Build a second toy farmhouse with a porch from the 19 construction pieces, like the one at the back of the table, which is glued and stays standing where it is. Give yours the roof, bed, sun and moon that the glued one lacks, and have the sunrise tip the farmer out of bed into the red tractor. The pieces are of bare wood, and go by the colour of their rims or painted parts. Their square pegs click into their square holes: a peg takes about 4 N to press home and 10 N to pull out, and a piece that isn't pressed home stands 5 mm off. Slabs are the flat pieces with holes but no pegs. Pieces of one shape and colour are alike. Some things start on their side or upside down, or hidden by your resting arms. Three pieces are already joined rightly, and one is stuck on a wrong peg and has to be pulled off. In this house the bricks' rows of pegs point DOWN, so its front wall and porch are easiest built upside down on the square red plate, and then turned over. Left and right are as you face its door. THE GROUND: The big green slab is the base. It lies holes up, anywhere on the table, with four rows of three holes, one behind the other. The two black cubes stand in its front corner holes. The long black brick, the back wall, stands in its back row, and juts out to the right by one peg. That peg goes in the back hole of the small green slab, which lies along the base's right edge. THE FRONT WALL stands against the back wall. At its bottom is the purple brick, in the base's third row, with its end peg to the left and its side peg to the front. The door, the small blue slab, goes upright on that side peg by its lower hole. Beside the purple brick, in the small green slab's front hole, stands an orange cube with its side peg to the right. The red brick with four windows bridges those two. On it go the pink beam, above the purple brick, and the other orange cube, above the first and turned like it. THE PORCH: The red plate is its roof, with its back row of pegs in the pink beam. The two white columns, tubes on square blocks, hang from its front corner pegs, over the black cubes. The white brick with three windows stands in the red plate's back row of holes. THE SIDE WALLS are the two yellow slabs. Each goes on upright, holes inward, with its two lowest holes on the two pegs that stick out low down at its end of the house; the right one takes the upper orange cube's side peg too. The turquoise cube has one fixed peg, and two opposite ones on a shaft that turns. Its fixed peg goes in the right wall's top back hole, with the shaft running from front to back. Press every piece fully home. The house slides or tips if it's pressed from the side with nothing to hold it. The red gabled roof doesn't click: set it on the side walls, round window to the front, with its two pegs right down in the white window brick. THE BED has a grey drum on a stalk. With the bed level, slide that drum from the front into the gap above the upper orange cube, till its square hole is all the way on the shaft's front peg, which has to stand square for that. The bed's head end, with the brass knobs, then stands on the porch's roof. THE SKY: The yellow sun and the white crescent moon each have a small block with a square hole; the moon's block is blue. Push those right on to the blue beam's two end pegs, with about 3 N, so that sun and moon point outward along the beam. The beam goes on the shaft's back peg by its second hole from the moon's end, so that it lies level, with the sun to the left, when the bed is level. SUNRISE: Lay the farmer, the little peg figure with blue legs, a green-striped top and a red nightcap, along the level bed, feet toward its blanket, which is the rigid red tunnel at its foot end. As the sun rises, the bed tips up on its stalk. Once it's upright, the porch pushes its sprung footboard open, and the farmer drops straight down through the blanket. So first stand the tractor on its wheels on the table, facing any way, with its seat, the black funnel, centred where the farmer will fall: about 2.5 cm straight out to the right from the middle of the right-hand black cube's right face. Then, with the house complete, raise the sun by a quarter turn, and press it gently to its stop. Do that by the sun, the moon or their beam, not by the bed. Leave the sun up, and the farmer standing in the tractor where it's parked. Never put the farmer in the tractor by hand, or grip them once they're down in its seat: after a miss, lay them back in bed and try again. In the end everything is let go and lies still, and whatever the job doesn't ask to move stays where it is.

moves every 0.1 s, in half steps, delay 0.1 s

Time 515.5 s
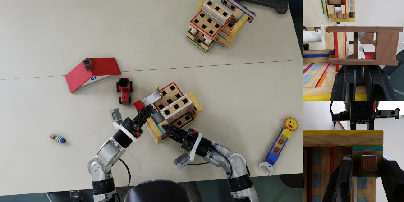C572 R510706297411501545499400500031e568708238 L502705313566495575497400496010e471717237

R502498506 L517502483500510500491
R502496506502504500490 L522500480500510500491
R502496506 L522500480500510500491
R502496506 L522500480500512500491
R504496506 L523500482502512500491
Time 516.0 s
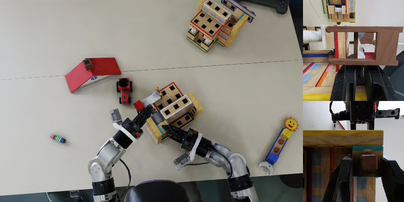C572 R510706297411501545499400499031e568708238 L502705313566496575497400497010e471717236

R503496508 L521500482502512500491
R502498506 L517502485502510500491
R502498502500502500490 L513502489500508500491
R502500500 L509502493500504500491
R500500500500500500490 L502502494
R500500498 L500502496500502500491
L502502496
L502502496
L502502496
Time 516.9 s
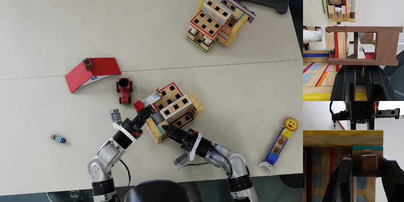C572 R510706297411501545499400499031e568708238 L502705313566496575497400497010e471717236

L502502496
L502502496
L502502496
L502502496
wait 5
R500500498 L500500498
L500500498500500500514
L500500498500500500514
L500500500500498500511
